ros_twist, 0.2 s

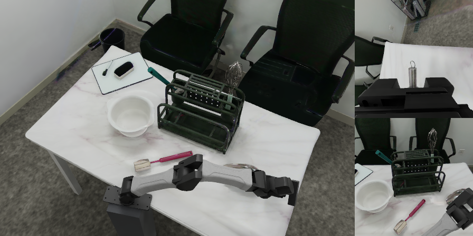R 177 -560 56, 59 -41 -70, -78 -3 -63, 16. Camera -473 -314 1302, 58 12 -81, 21 -98 0

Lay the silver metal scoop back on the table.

twist: {linear: {x: -0.001, y: -0.001, z: 0.006}, angular: {x: -0.01, y: 0.00, z: -0.01}}
gripper: {position: 0.056}
